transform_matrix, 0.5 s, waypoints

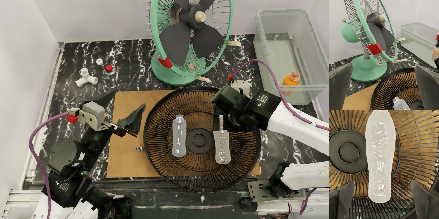R 195 -157 153, 50 -3 -87, -13 -99 -4, 78. L 199 150 377, 76 -59 27, -61 -79 0, 87. Camera -171 63 942, 50 -1 -86, -11 -99 -5
right matrix: 0.856 -0.133 0.500 0.195 -0.135 -0.990 -0.033 -0.157 0.500 -0.039 -0.865 0.153; gripper: 0.078
left matrix: -0.214 -0.612 0.761 0.199 0.171 -0.791 -0.588 0.150 0.962 0.004 0.274 0.377; gripper: 0.087

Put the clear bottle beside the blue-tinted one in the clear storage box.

right matrix: 0.837 -0.176 0.519 0.191 -0.149 -0.984 -0.094 -0.147 0.527 0.001 -0.850 0.137; gripper: 0.079
left matrix: -0.215 -0.612 0.761 0.199 0.172 -0.791 -0.588 0.150 0.961 0.004 0.275 0.377
